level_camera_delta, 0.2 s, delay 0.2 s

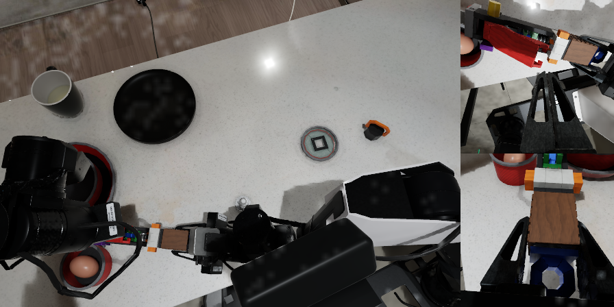R -92 616 35, -92 37 9, 10 0 100, 36. L -186 503 46, 15 98 9, 96 -17 21, 0. Camera 718, 0 95 32, 100 0 0

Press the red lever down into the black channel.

R529501478499475503464 L499497483502533500500
